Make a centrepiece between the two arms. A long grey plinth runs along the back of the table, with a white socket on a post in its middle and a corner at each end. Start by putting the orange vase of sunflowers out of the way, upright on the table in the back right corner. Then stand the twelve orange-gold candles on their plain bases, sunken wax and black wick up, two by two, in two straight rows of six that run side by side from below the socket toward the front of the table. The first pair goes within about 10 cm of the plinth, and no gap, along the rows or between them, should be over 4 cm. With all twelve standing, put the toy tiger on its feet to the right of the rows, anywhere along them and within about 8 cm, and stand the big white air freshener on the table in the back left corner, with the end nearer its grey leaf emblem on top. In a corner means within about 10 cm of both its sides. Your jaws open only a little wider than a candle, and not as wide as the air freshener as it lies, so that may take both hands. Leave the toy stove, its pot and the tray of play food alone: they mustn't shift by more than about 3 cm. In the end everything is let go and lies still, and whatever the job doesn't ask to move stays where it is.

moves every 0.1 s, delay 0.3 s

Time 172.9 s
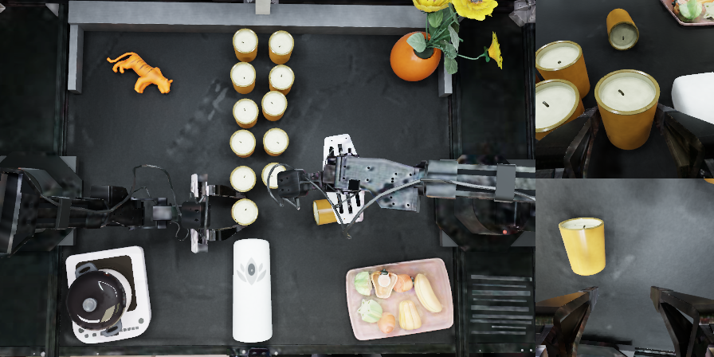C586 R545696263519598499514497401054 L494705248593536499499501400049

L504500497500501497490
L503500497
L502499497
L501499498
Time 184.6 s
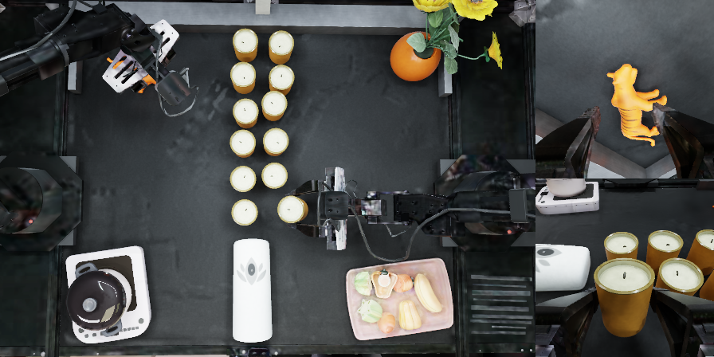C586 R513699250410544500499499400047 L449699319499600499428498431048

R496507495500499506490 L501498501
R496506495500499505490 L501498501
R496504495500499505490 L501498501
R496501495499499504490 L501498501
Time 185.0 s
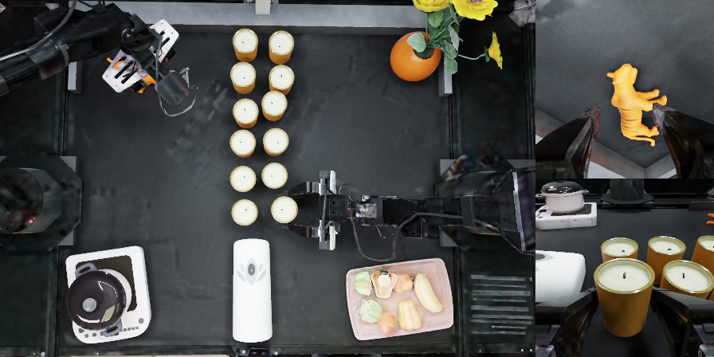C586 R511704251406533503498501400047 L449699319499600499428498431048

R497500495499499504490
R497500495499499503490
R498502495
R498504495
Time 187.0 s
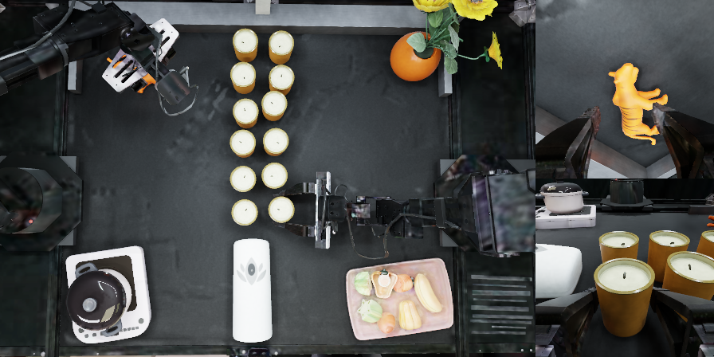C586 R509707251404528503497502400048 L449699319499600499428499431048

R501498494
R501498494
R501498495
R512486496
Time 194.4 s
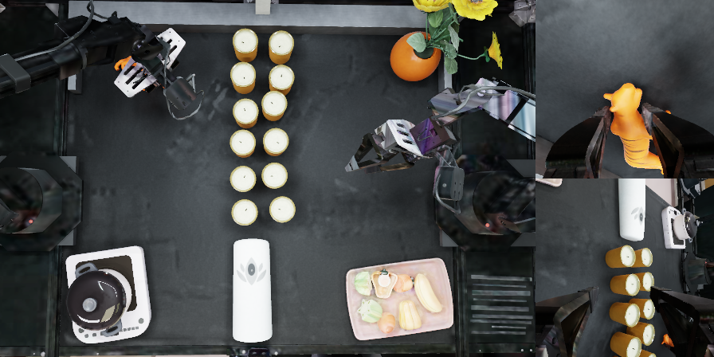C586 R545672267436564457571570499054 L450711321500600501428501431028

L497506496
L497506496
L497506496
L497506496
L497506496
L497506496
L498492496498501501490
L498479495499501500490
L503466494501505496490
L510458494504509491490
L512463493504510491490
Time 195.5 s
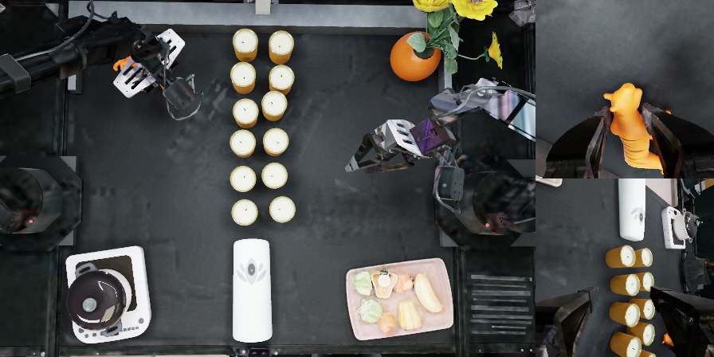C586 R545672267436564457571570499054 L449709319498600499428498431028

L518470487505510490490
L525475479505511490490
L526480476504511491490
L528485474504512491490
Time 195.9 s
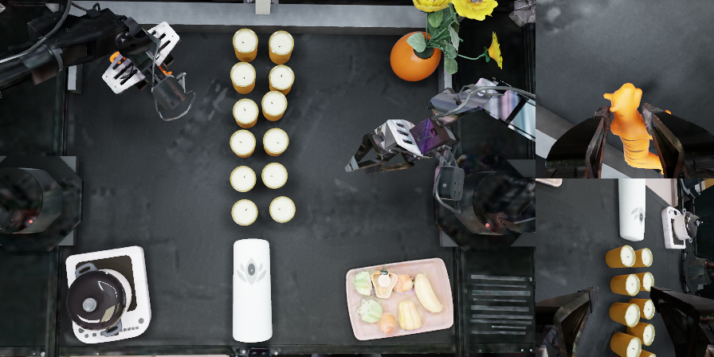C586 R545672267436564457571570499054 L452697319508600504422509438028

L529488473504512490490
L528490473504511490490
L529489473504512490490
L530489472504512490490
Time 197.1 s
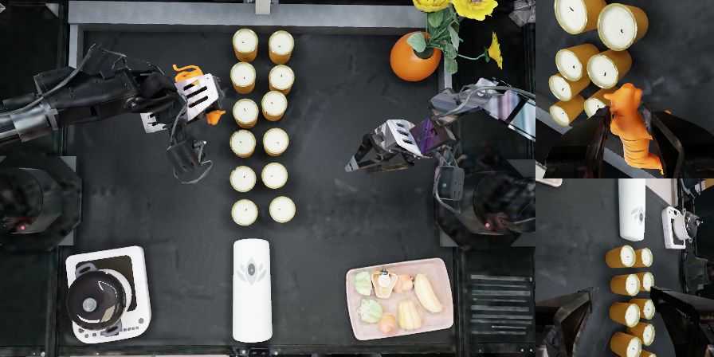C586 R544671268436564458571570499054 L481683295544589509414545476028

R473495524 L531488474504511490490
R473494523 L530489475504510490490
R472495523 L530490475503510491490
R473494523 L528491478503509491490
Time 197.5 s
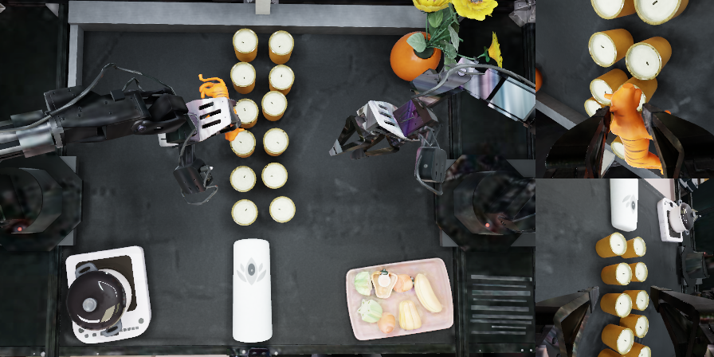C586 R535670276437564457572569497054 L490680287555583507417555490028

R475494521 L526491480503508492490
R479495517 L522492483502507493490
R483495513501499501500 L519494485502506494490
R486495510 L516495487501504495490
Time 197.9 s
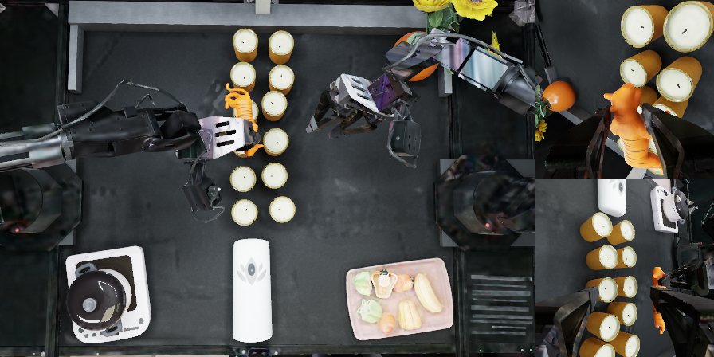C586 R526669285437565457572569497054 L499677280563577504423563502028

R489495507 L514496489501503496490
R492496504 L511497491501503497490
R493497503 L510497492501503497490
R493496503 L509498492500502498490
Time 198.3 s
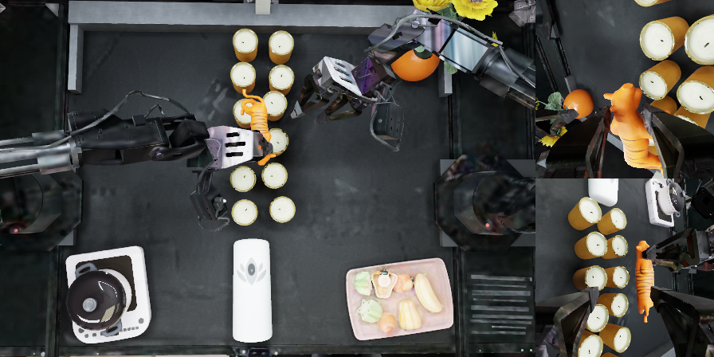C586 R521668290437564457572569498054 L503676276568574502426567507028

R494496504501499501500 L509497492500502497490
R494496503 L510497492501503497490
R493495504 L510497492501503497490
R496496502 L508497494
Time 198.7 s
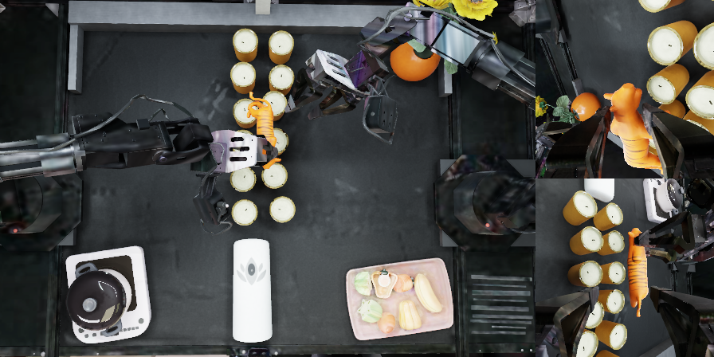C586 R519668292437564457572569498054 L505675275569572501428569510028

R498496500 L506498495
R500497499 L505498496
R500497498 L504499497
R500497498 L504499497
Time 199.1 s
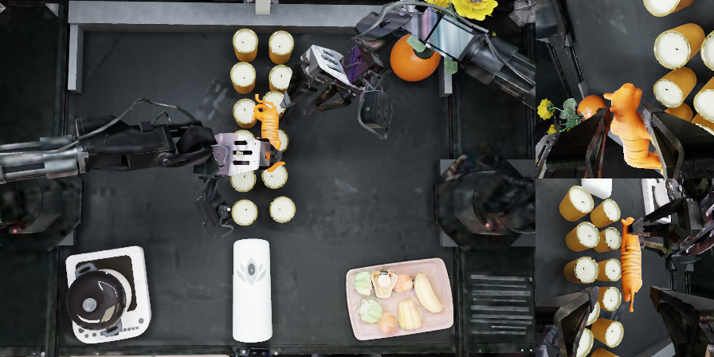C586 R517668293436564457572570498054 L507674274570571501429570512028

R500497498 L504499497
R500497498 L504499497
R500497498 L504499497
R500497498 L503499498
R500497498 L502499498
R500496498
R500496499
R500496499
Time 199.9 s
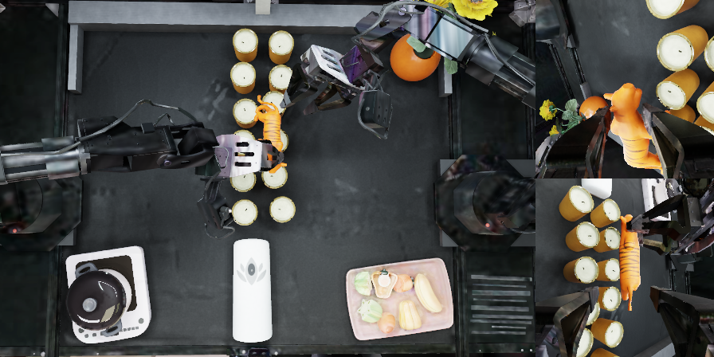C586 R517668293437564457572570498054 L507674273571570500430570512028

R500497500
R500497500
R500496500
R500497499
R499497499
R500496500
R500497500
R500496500
R500497500
R500497500
R500497500
R500497500
R500497499
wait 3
R495506495
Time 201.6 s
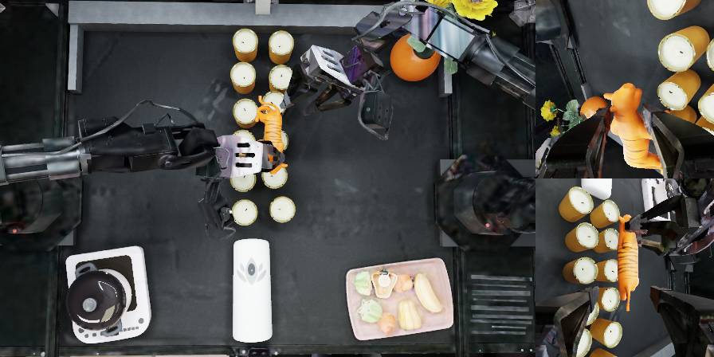C586 R517667293437564457571570499054 L508674273571570500430570513028

R490511490
R487516487500501500500
R488521486
R491521490
R493520492
R494518494
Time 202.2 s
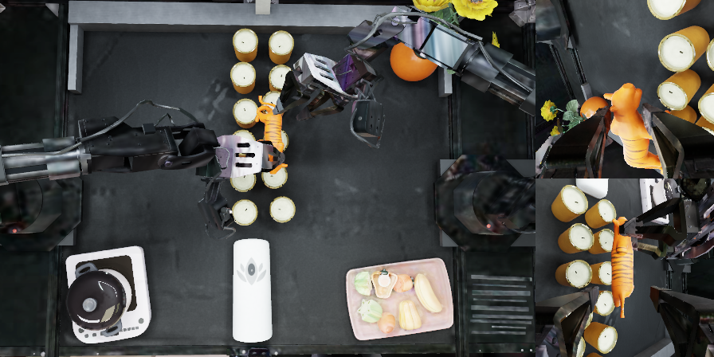C586 R513669290435564458570571500054 L508674273571570500430570513028

R495516494
R496517493
R498513495
R499514496
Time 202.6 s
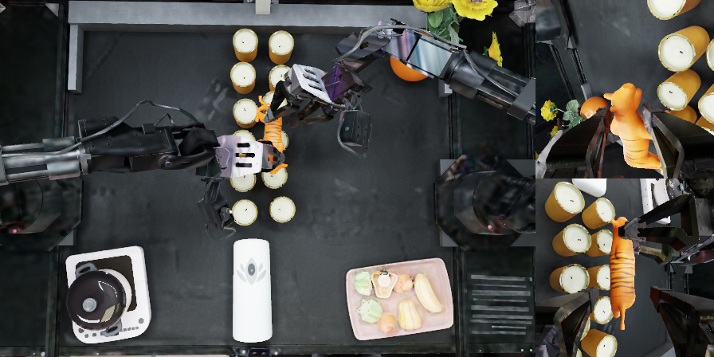C586 R510672288435564459570571499054 L508674273571570500430570513028

R498514496
R497515495
R499513495
R501511497
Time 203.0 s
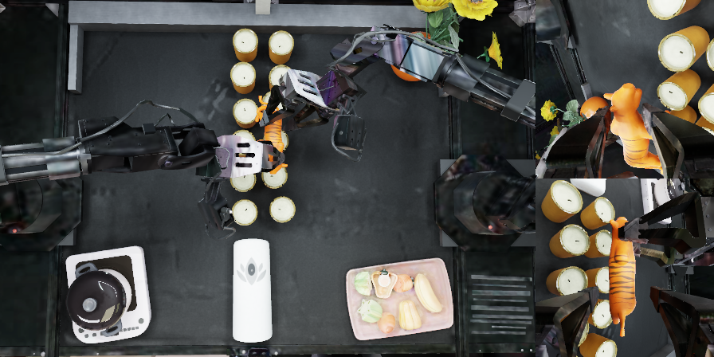C586 R508674287435564459570571499054 L508674273571570500430570513028

R502511497
R502510498
R503510498
R503510498499500499460
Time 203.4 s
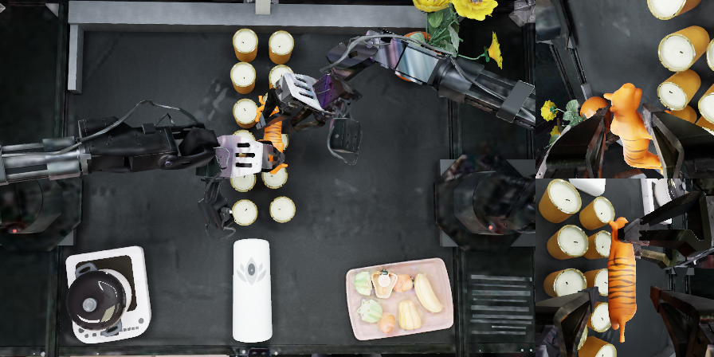C586 R507674286435564459570571499054 L508674273571570500430570513028

R503510498499500499460
R503509498499500498460
R501507499499500499472
R502507499499500499472
R502508499499500498472
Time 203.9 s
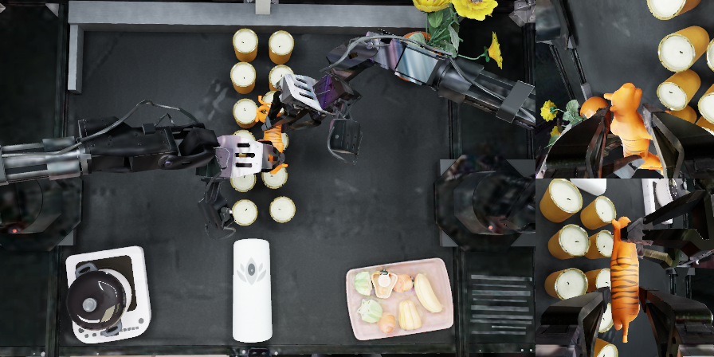C586 R507675286435564459570571499029 L508674273571570500430570513028

R502507499
R502508499
R502507499
R502507499
R502507499
R502507499
R502507499
R502507499
R501507499
R501507499
R502507499
R501506499
R502506499
R501506499
R502507499
R502506499
R502507499
R502506499
R501506499
R502507499
R502507499
R502507499
R502507499
R502506499
R502507499
R502506499
R501505499
R502506499 L500499501500500500521
R502505499 L500500500500500500521
R501505499 L500499500500500500518
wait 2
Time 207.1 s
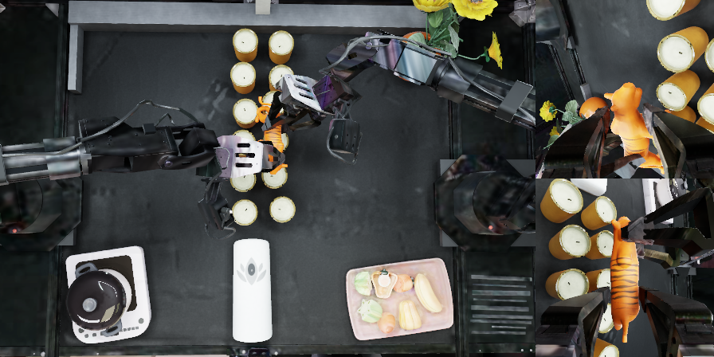C586 R508677286436565458571570499029 L508674273571571500430570512045

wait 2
L489490500
L479478500
L480481500
L475487496501501502500
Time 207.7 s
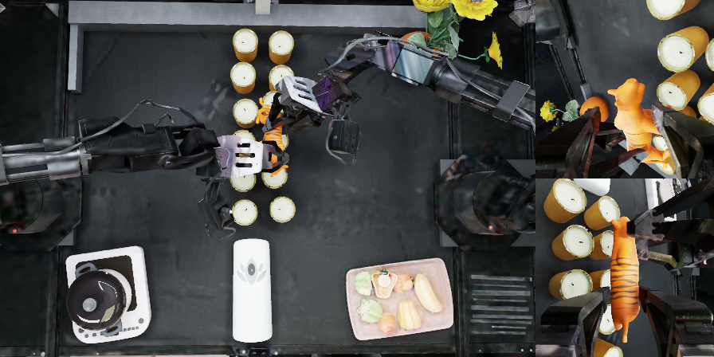C586 R508677286436565458572570499029 L507673273571571500430570513047

L469489491503504503500
L471491489503504503500
R510499500 L476500481505509504500
R520501500 L479510472508515507500
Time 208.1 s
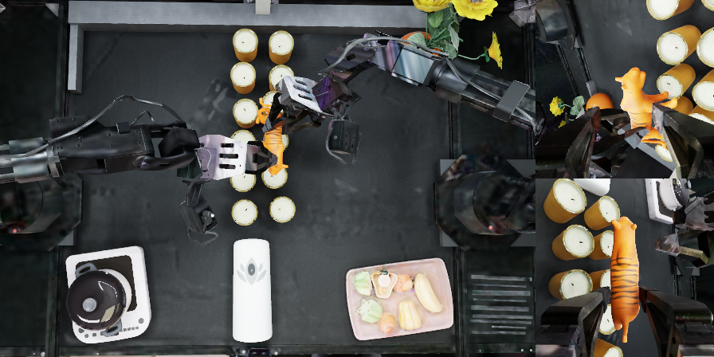C586 R508677286436565458572570499029 L500665271571570500431570516047

R529503501500500494490 L481514466511519508500
R533506504500501487490 L482516465511519508500
R533511505500500481490 L482517466512519508500
R532515504501499479490 L482517466512520508500
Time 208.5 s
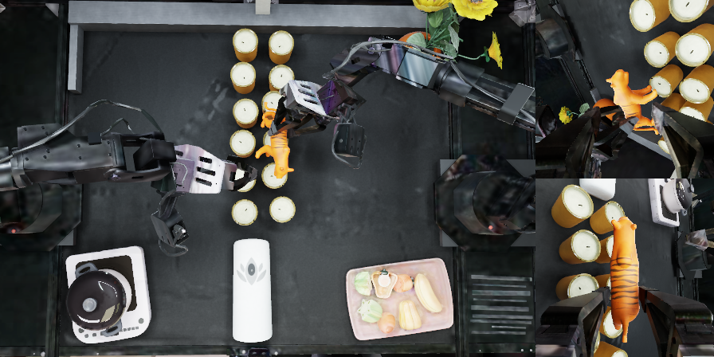C586 R512678284438566457573568499029 L493664264568574496431565532047

R529517505501499478490 L481518467512520508500
R526516507502499478490 L482517467512520508500
R522521506501499477490 L482517467512519508500
R519524504501498477490 L481517467512519508500
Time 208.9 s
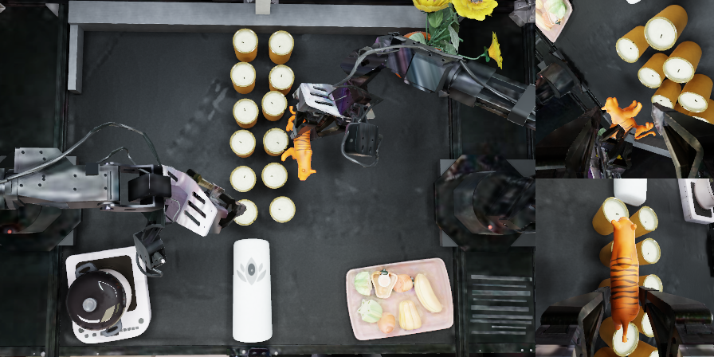C586 R524683284457579456588547498029 L488667253561579492437554556047

R514527502500497477490 L481517467512520508500
R512528503501497477490 L482518468513520508500
R506527503501498485490 L483519469513519508500
R502525503501498493490 L486516472511517507500
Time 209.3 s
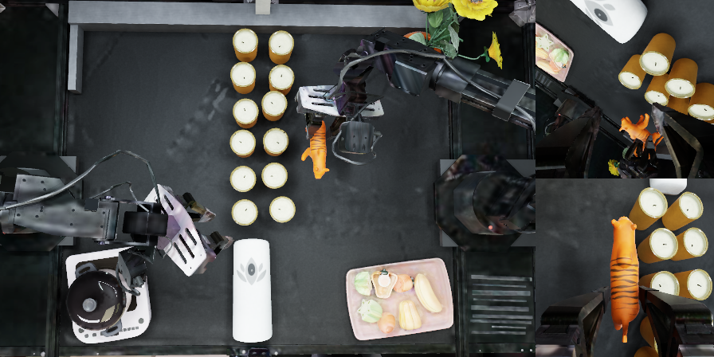C586 R531692284481587455598520498029 L483670241553584490449541576047

R500518504 L490513479509514506500
R500515503 L493513484508511505500
R501513502 L495513487507510504500
R502512501 L496513487506509504500
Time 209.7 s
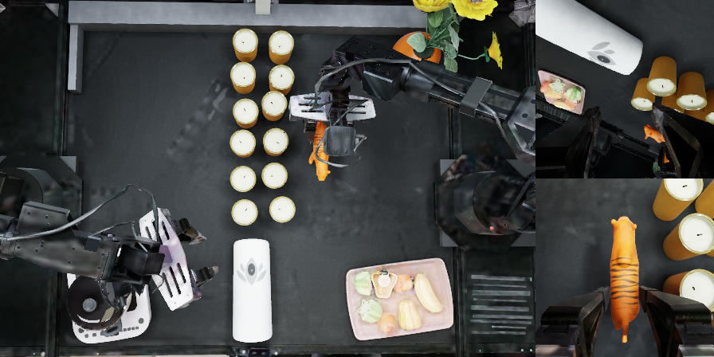C586 R533700285493589455600507499029 L478674232545589491463527589047

R503510500 L497512490505507503500
R503508499 L497511491504507503500
R502506500 L498509495503505503500
R502507500 L499507497502503502500
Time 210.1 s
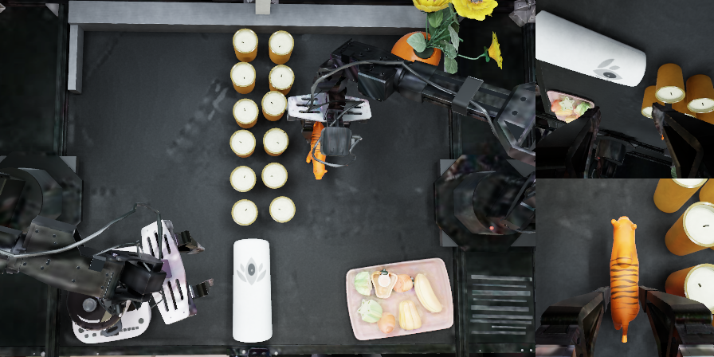C586 R533704285493589455600507499029 L477676228541591493471521593047

R503509500 L499506498
R503510500 L499506498
R503510500 L499506498
R504510500 L499505499
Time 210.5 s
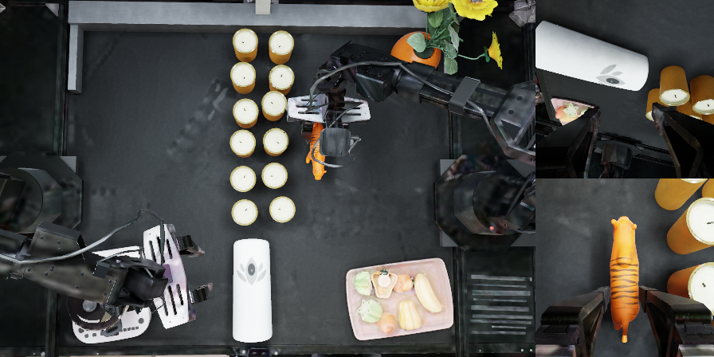C586 R532705285493589455600508499029 L477677227540591493473519594047

R505510500 L499504499
R504509500 L499502500
R505509500 L499502500
R505509500 L499502500
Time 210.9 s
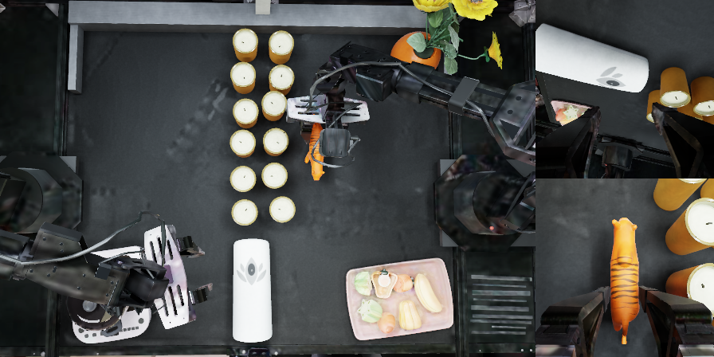C586 R532705285492589455600508499029 L477678226539592493474519595047

R505509501 L499502500
R505509501 L499502500
R505509500 L499502500
R505509501500499498515 L499502500
R505509501500499498515
R505509500500499498512
R504504501
R504503500
R504503501
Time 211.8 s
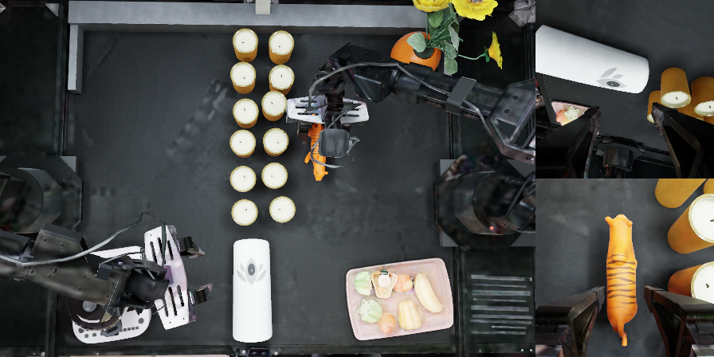C586 R532707285493589455600508499042 L477678226539592493475518595047

R503503500
R503487501 L503511499503504502500
R503472501 L505523497506509503500
R501473502 L505518497505508502500
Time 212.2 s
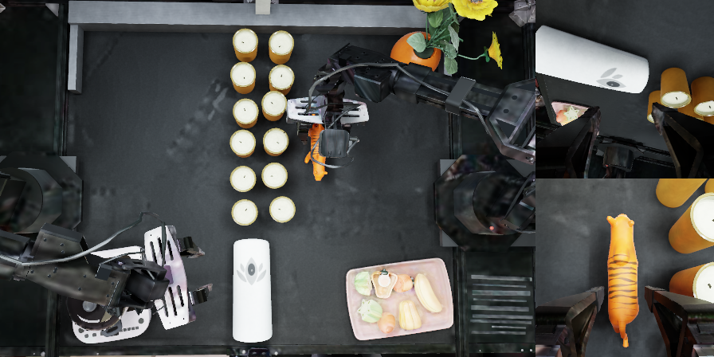C586 R532707285493589455600507499042 L477678226539592493475518595047

R498466503503495503500 L507518497505509502500
R498461503505491504500 L508521496506510502500
R498465503505492504500 L507518496505508502500
R496470495507488506500 L508517496505509502500
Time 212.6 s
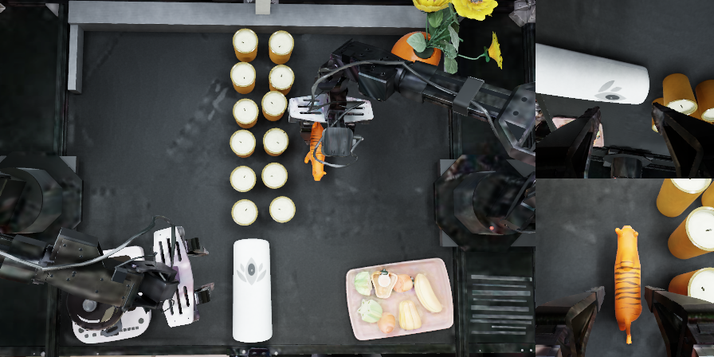C586 R534701284495589454600506500042 L478685226535594496483511598047

R494473488508483508500 L508520496505510502500
R491479478509479509513 L508519496505509502508
R489487473510479509513 L508515497504508501508
R489495470510479508508 L506507497503505500505
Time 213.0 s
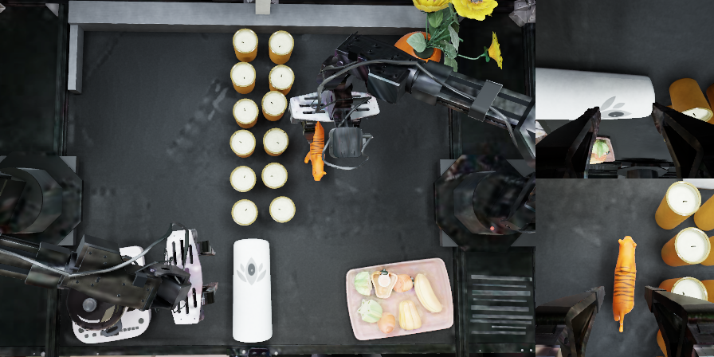C586 R533691282496591458598511514042 L480693225530595498495503600047

R491499469509479507500 L505501498
R493501469509479507500 L503498499
R492501470509480508500 L502497499
R492501469509480508500 L502497499
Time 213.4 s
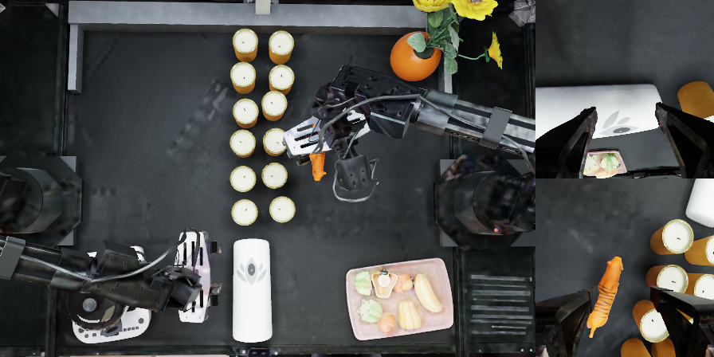C586 R529688271496594467590517539054 L481698224528596500502499600054

R492501469510479508500 L502497499
R491501469510479508500 L502497499
R491501470509479508500 L502497500
R491501470509479508500 L502497500
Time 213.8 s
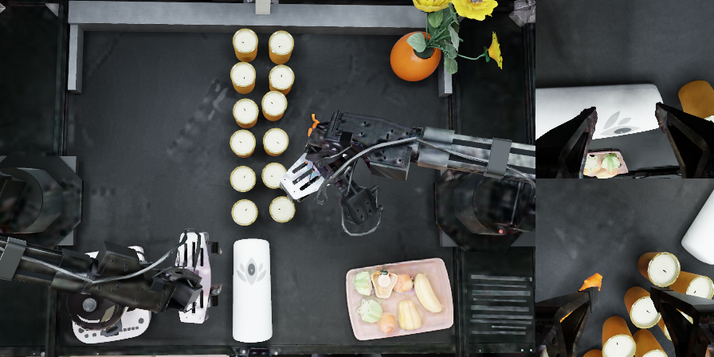C586 R525689260495597476577520561054 L481698224528596501502499600054

R492501470509479508500 L502497499
R491501470510479508500 L502497500
R490500470510479508500 L502497500
R490501470510479508500 L502497500
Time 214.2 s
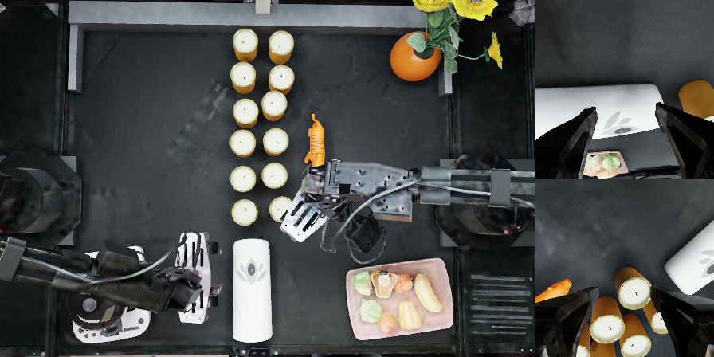C586 R522690248491598483558519580054 L481698224528596501502499600054

R489501470509479508500 L502497500
R489503470509479508500 L502497500
R489504472509480507500 L502497500
R491503481507486506500 L502497500
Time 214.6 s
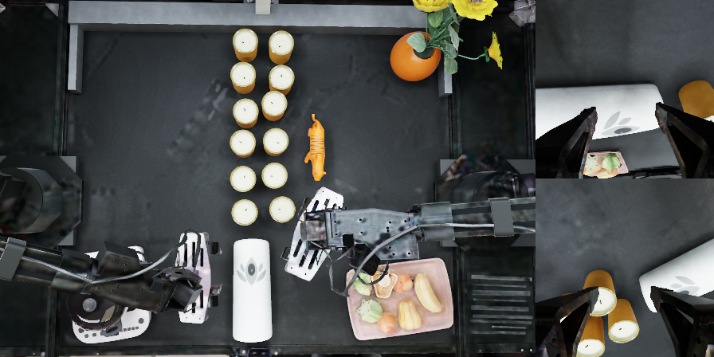C586 R519691236485598490535515593054 L481698224528596501502499600054

R490503485506488506500 L501498500
R490505488506489505500 L501498500
R492506487506488505500
R492505489505490504500
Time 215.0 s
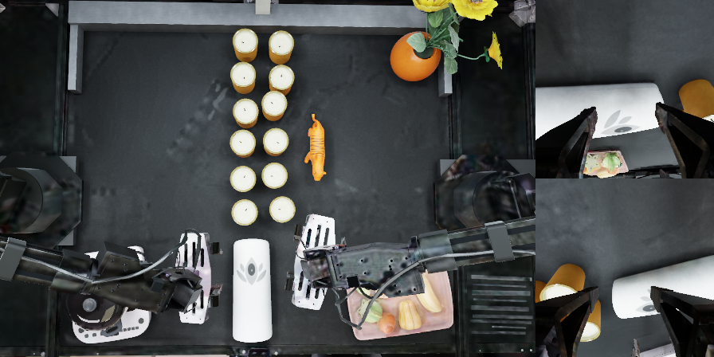C586 R517692228480598494517509598054 L481698224529596500502499600054

R493506493504491504500
R495508498504493503500
R496508500504493503500
R498511500504493502500
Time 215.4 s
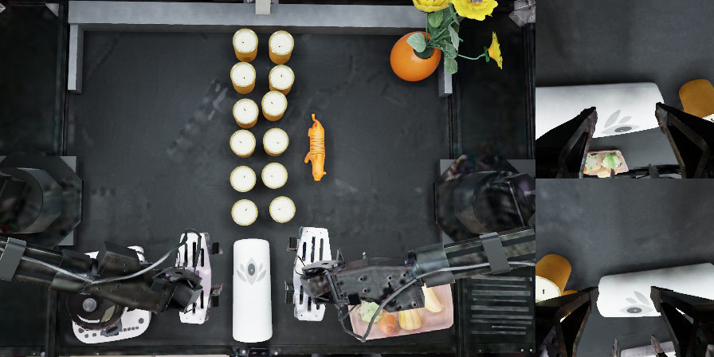C586 R515694223476597496506505600054 L481698224529596500502499600054

R498510500504493502500
R499509500504494501500
R500506501503496500500
R500504502502497500500
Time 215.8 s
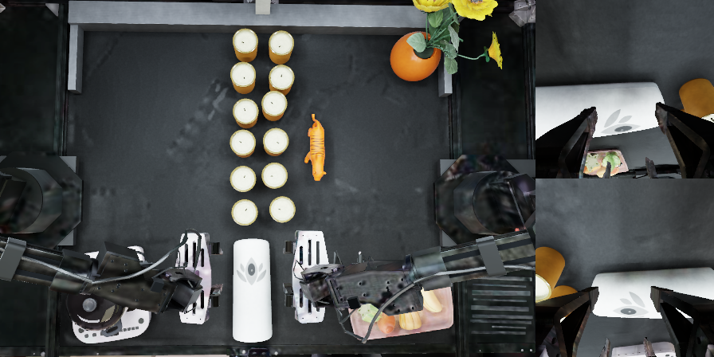C586 R514697222473596497500503600054 L481698224529596500502499600054

R500503503502498500500
R499503503
R500503503
R500502503
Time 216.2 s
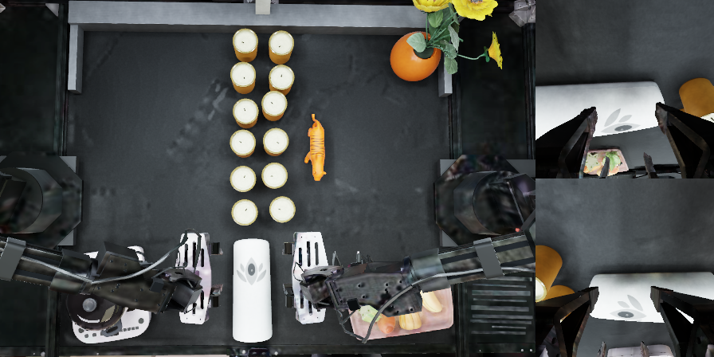C586 R514698222473596497498502600054 L481697224529596500502499600054

R499502503
R499502503
R499502503
R499502503
R499502503
R500502502
R499501502
R500501502
R500502502
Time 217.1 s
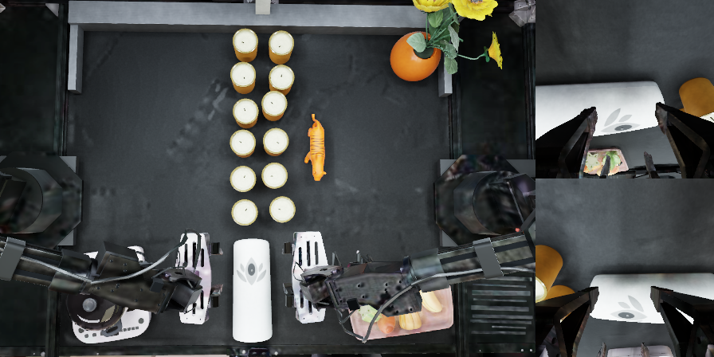C586 R514698222473596498498501600054 L481697224529596500502499600054

R500502502
R499501502
R500501502
R500501502
R500502502
R500501502
R499501502
R500501502
R499501502
R500501502
R499513503 L502511499
R499526503 L502524499
R499532503 L501533501
R499531503 L498538502
R499526503 L497534503
R499522503 L497529503
R498517503 L496524503
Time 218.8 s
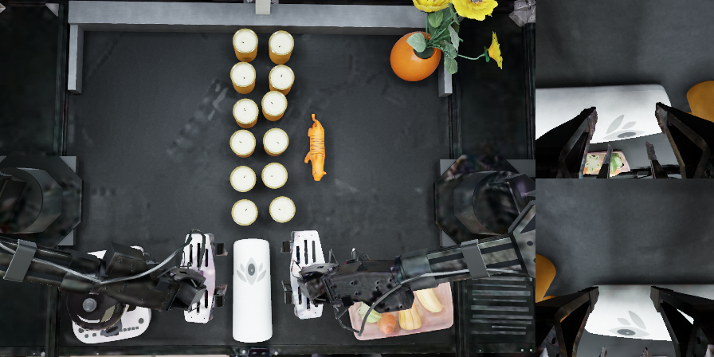C586 R514707222473596498496501600054 L484704223531595499502500600054

R497513504 L497520503
R496510503 L498517504
R494508504 L500516504
R490506503 L503514504
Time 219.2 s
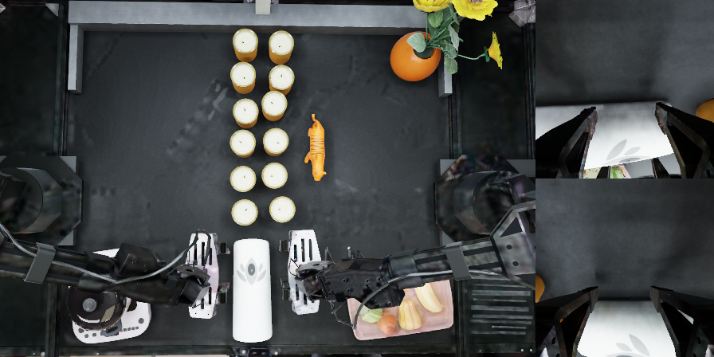C586 R513713222473596498496501600054 L484710222531595499503500600054

R488507503 L507511504
R487504505500500501500 L511506505500499500500
R487502506500500502500 L512502505
R486499507 L512499505499499498500
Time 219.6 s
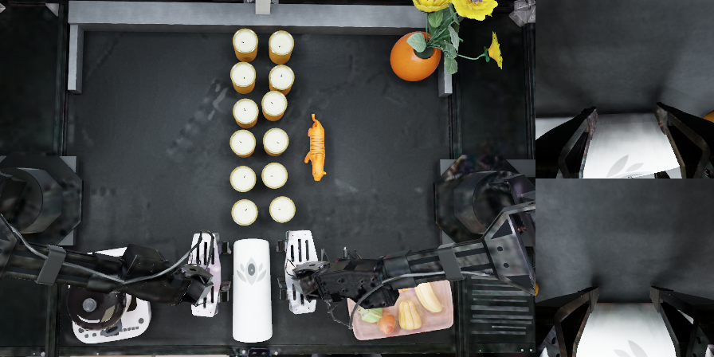C586 R511714222472596498496501600054 L485713222530595500503500600054

R485497507500501503500 L512498505499498497500
R485496507500500504500 L512498506500499497500
R482494508500500505500 L516495507500499496500
R478492509500501506500 L519493507499499495500
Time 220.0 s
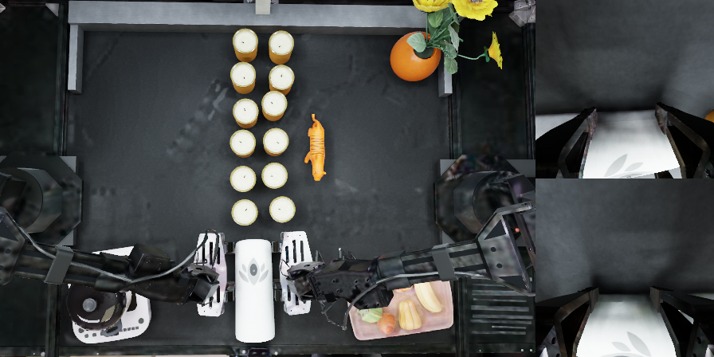C586 R510714221472596497496502600054 L487713222530595499502501600054

R476489509500501507500 L522492507499499494500
R474488510499501508500 L523491507499499493500
R474489510500500508500 L522491507499499494500
R475489509500500508500 L522491507499499494500
R475489509500500508500 L522491507499499494500
R475489509499500508500 L522491507499499493500
R475489510500500508500 L522491507499499493500
R475489509500500508500 L523490507499499493500
R475489509500500508500 L522491507499499493500
R475489510500501508500 L523490507499499493500
R475489509500500508500 L523490507499499493500
R475489510500500508500 L522491507499499493500
R474481510502500507500 L523483509502499494500
R474473511505501507500 L523474511504499494500
R475468512509500507500 L523470512508499493500
R475465511511499508500 L522467510510499493500
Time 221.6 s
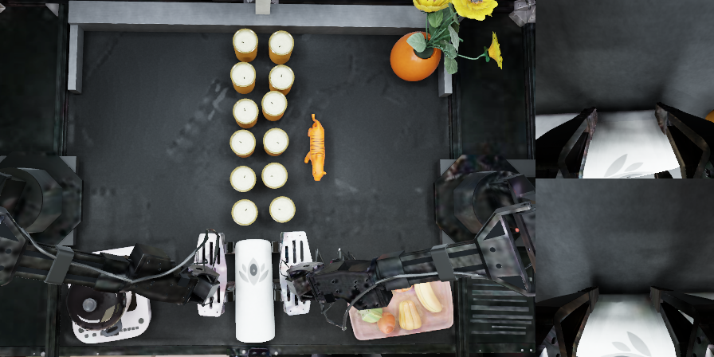C586 R509714221473596498496501600054 L487713222530595500502500600054

R475460510513499509500 L522463510513500492500
R476457510515499509500 L521460510515500492500
R477454511518499509500 L520457511518500492500
R477451511520498509500 L519455511519501492500
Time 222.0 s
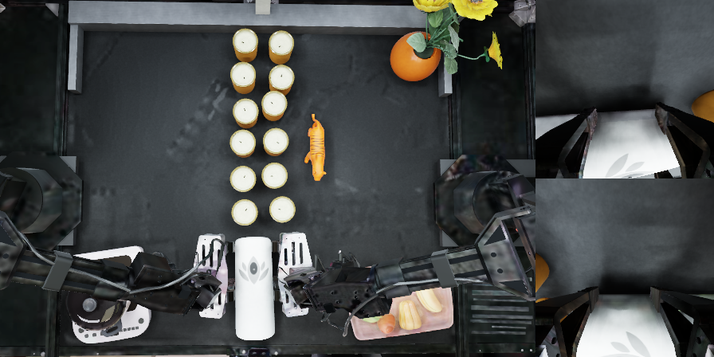C586 R510710224475596511497488599054 L487708224527595513502486599054

R478451516522498509500 L519456516521501492500
R479452520523497508500 L518457521522501492500
R480455525524497507500 L517460528523501493500
R480457528524497507500 L517462531524502494500
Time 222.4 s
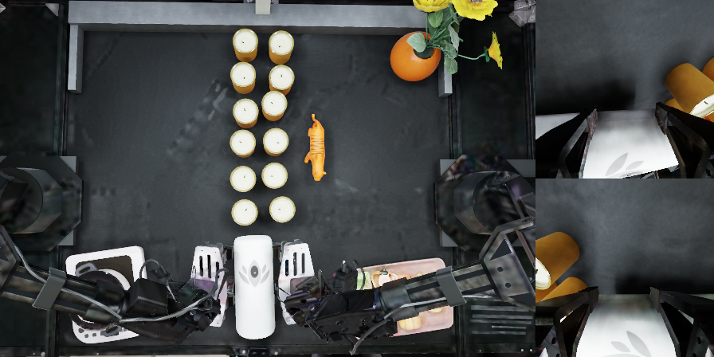C586 R510702227475591533496465594054 L487699227528590534502464593054

R481461528525496507500 L516465532524502495500
R483463527525496506500 L515468531525502495500
R483466522524496505500 L514471527525502496500
R485468518524496504500 L514474524526503496500
